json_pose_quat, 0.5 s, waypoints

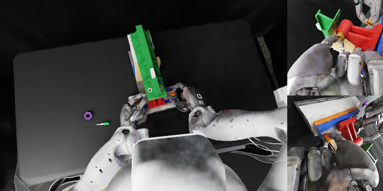R 417 -106 93, 34 54 -77, -85 53 -1, 16, tips -41 -84 193, -39 -110 194, -23 -78 94, -2 -80 88, 17 -86 79. L 407 11 165, 54 -81 25, 53 10 -84, 10, tips -48 86 187, -47 106 188, -27 82 91, -7 83 86, 12 89 76. Camera 188 52 1101, 23 -3 -97, -13 -99 0
{"right": {"position": [0.417, -0.106, 0.093], "rotation": [0.301, -0.459, 0.820, 0.162], "gripper": 0.016, "thumb": [-0.041, -0.084, 0.193], "index": [-0.039, -0.110, 0.194], "middle": [-0.023, -0.078, 0.094], "ring": [-0.002, -0.080, 0.088], "little": [0.017, -0.086, 0.079]}, "left": {"position": [0.407, 0.011, 0.165], "rotation": [0.414, -0.022, 0.614, -0.672], "gripper": 0.010, "thumb": [-0.048, 0.086, 0.187], "index": [-0.047, 0.106, 0.188], "middle": [-0.027, 0.082, 0.091], "ring": [-0.007, 0.083, 0.086], "little": [0.012, 0.089, 0.076]}}

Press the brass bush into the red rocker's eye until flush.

{"right": {"position": [0.415, -0.107, 0.090], "rotation": [0.297, -0.459, 0.822, 0.162], "gripper": 0.009, "thumb": [-0.041, -0.083, 0.193], "index": [-0.039, -0.109, 0.194], "middle": [-0.022, -0.078, 0.094]}, "left": {"position": [0.407, 0.005, 0.165], "rotation": [0.412, -0.024, 0.615, -0.672], "gripper": 0.011, "thumb": [-0.047, 0.086, 0.186]}}
